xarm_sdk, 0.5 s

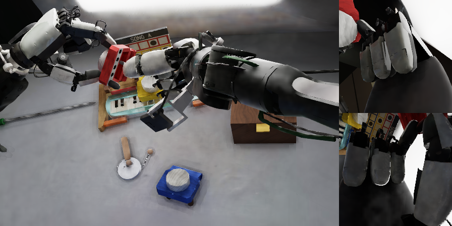R 458 64 227, 26 92 29, -74 0 67, 10, tips 40 92 66, 42 55 72, 22 76 5, 36 77 -8, 48 76 -26. L 485 127 221, -32 -92 -25, 62 -40 68, 42, tips 37 -100 66, 37 -31 69, 23 -70 6, 37 -68 -8, 51 -65 -21. Camera 6 -211 719, 56 29 -77, 20 -96 -22
right.set_servo_cartesian([458.3, 64.3, 227.3, 66.9, 43.3, 148.0])
right.set_gripper_position(93)
right.move_thumb(39.6, 91.7, 66.3)
right.move_index(41.9, 55.4, 72.0)
right.move_middle(22.4, 76.3, 5.4)
right.move_ring(35.6, 77.0, -7.9)
right.move_little(47.8, 75.8, -25.9)
left.set_servo_cartesian([484.7, 127.3, 221.2, 110.0, 43.7, -5.1])
left.set_gripper_position(367)
left.move_thumb(36.5, -100.1, 66.3)
left.move_index(36.7, -31.5, 69.0)
left.move_middle(23.1, -69.9, 5.6)
left.move_ring(37.4, -68.1, -8.4)
left.move_little(50.8, -65.4, -21.1)

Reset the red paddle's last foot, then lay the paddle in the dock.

right.set_servo_cartesian([464.7, 74.6, 231.0, 66.8, 43.3, 147.5])
right.set_gripper_position(0)
left.set_servo_cartesian([484.3, 125.7, 220.7, 110.0, 43.7, -5.0])
left.set_gripper_position(0)
left.move_thumb(36.6, -100.3, 66.3)
left.move_index(36.7, -31.4, 69.0)
